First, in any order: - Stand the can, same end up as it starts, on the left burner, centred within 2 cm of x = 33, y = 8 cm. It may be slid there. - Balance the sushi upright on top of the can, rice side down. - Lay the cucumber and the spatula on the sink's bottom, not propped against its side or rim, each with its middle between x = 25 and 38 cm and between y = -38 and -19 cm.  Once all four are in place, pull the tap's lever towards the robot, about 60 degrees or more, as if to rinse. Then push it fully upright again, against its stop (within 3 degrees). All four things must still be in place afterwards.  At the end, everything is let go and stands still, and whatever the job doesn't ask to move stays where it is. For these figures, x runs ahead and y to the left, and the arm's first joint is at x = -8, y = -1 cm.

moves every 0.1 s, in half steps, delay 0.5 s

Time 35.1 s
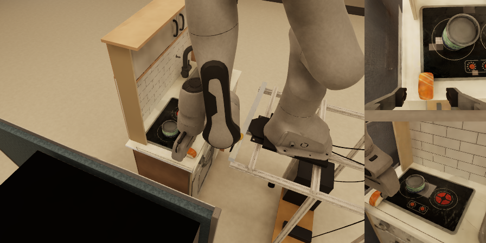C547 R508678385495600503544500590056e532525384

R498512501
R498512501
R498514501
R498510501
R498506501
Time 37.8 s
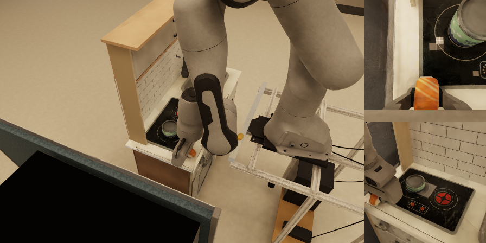C547 R507682386494600503544500590024e528531386

R467476550500508500500
R467486550500506500500
R470494547499506498500
R473504542499506498500
R475508537499506498500
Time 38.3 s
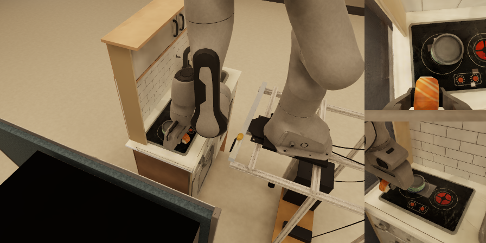C547 R500672397494600503551500586024e535522390

R485508523
R488510515500502500500
R488510513
R487514517500504500500
R490516514
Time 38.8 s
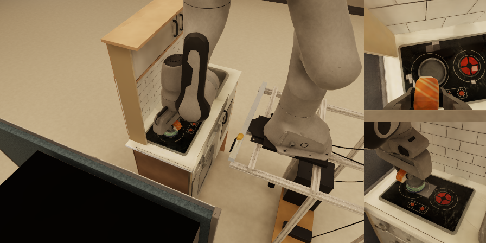C547 R493671409495600503556500583024e537521395

R492514507
R492514503
R494512502
R497514503
R498516501
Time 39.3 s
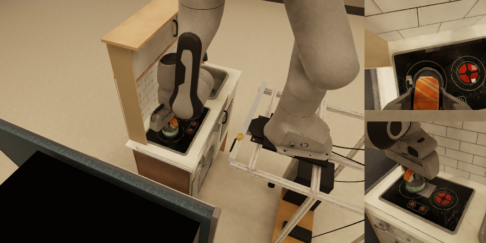C547 R491673413495600504559500581024e535523398

R496512501
R496506499
hold
hold
hold
